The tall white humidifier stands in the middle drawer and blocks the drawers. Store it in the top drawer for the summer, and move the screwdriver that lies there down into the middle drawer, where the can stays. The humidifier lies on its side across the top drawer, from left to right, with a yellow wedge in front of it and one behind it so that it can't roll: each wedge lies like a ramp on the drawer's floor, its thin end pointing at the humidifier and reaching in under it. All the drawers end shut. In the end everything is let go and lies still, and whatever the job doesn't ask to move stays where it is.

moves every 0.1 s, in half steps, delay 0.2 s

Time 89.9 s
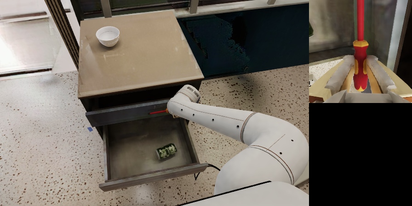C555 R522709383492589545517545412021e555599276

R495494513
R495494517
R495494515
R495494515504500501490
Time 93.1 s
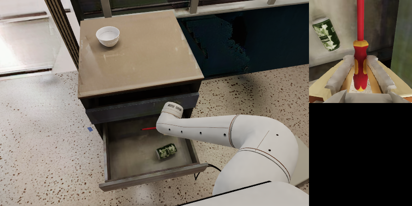C555 R512722362499593537509537407021e551597276

R468528477494504499490
R465528479494502499490
R458538474494506499490
R450548466492506498490
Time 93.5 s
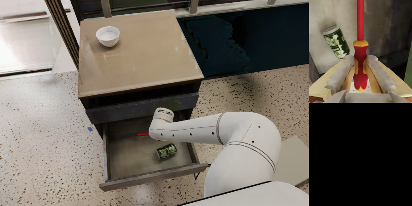C555 R505729356501595532506531405021e545599280

R465528479494502499490
R467530481494502501490
R460540476492508500490
R447550469490506500490
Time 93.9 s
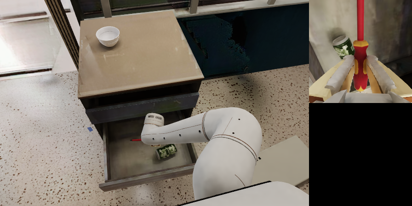C555 R499736352503596527503527404021e539601285

R463530481494502501490
R467532483493504503490
R459542480491508502490
R450554472489508502490
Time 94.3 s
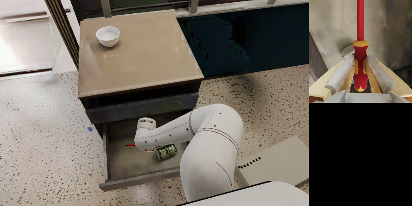C555 R492744347503597522500522402021e533605290

R465532483494504501490
R468534484494504501490
R461546482491508502490
R454558475487508504490
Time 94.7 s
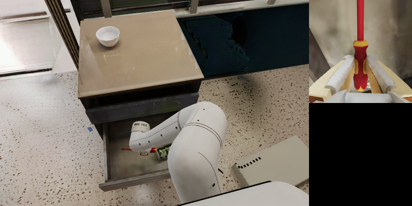C555 R485753343504599516494516402021e526610297

R470536484491504502490
R476538487491504502490
R470552486487508504490
R468560484485508503490
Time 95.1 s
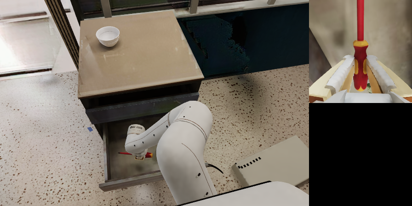C555 R479763340502600509490509401021e519616302

R480542490491506502490
R489534494
R492534498498502502490
R494534499
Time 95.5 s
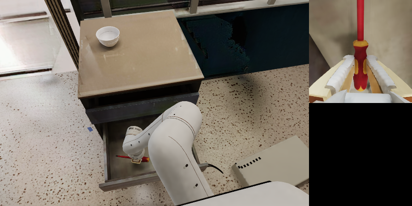C555 R475772337501600502486502401021e515623308

R496526501
R498520502498502500490
R493516503
R495512503
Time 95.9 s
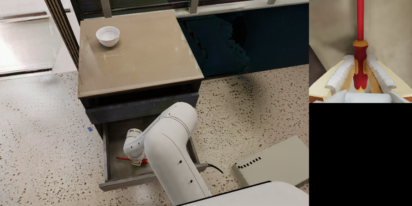C555 R475778336501600500486501401021e513627310

R497510504
R495508503
R495508503
R493508503
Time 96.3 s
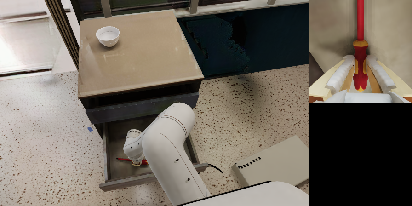C555 R475781336501600500486500401021e511629311

R495506503500502502490
R495502503
R496502501
R496502501
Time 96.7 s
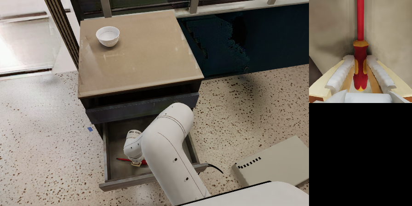C555 R474782337500600500485500401021e511630312

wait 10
R496502499500502500530
R498502500500502500530
R498500502500500500523
R498498502500500500505
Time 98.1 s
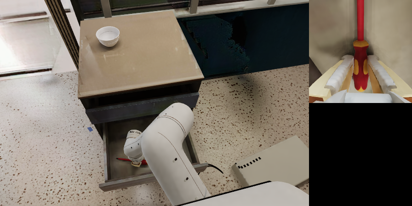C555 R474782336500600500484500401036e511630312

hold
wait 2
R502466500
R502434500
R522408500507492503500
